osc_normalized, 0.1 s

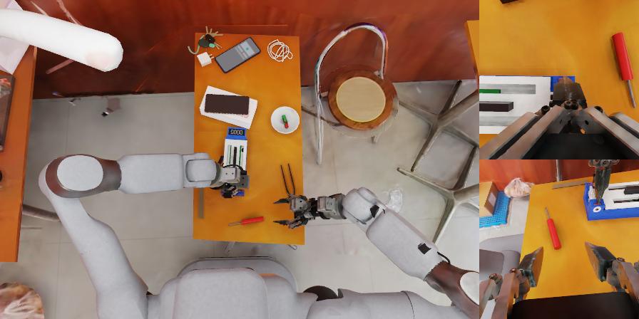R 278 -150 82, 2 75 -67, 100 -3 0, 59. L 361 -41 54, -3 -42 -91, -100 7 -1, 0. Camera 118 -30 1391, 25 0 -97, -1 -100 0

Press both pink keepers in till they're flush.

[0.000, 0.000, 0.000, 0.000, 0.000, 0.000, -0.35, -0.002, 0.001, 0.074, 0.000, 0.000, 0.000, 1.00]
